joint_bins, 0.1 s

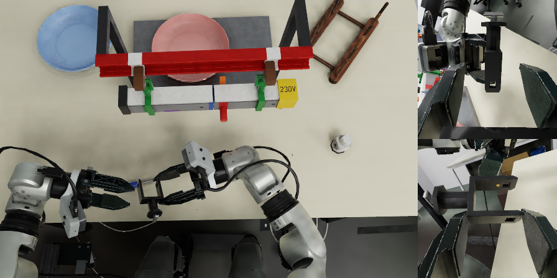R joints -50 -22 35 21 42 24 72, 239 74 121, -32 95 -5, 89 29 -35, 47. L joints -38 68 -38 22 -58 -79 -90, 221 134 153, -11 -95 -30, -44 32 -84, 49. Camera 136 -21 830, 28 1 -96, 2 -100 0

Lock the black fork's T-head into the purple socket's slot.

128 128 128 128 128 128 128 6 130 125 132 123 142 133 139 151
